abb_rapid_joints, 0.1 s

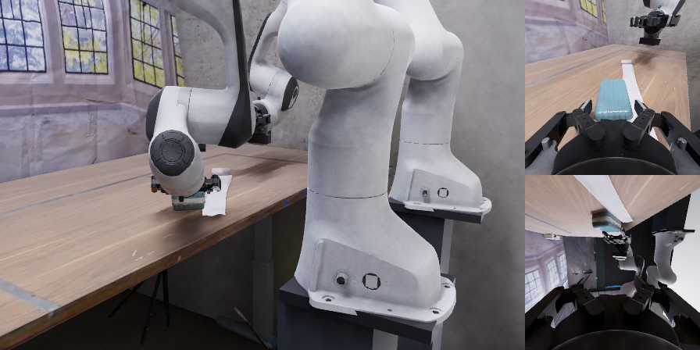R joints -2 35 -18 -118 72 70 -23, 469 -154 177, -14 99 1, -99 -14 0, 85. L joints -5 22 0 -152 -128 119 130, 439 72 46, 53 -73 -42, -81 -59 0, 85. Camera -218 846 313, 50 -84 -23, -86 -51 0
T_ROB_R: MoveAbsJ [-2.1,35.4,-18.0,-118.3,71.7,70.1,-22.9], vmax, fine, tool0;
T_ROB_R: g_MoveTo 84.9;
T_ROB_L: MoveAbsJ [-5.2,21.9,0.1,-151.6,-128.4,119.3,129.6], vmax, fine, tool0;
T_ROB_L: g_MoveTo 84.5;

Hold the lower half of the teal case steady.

T_ROB_R: g_MoveTo 85.0;
T_ROB_L: MoveAbsJ [-4.9,20.2,0.4,-152.8,-127.8,119.4,129.0], vmax, fine, tool0;
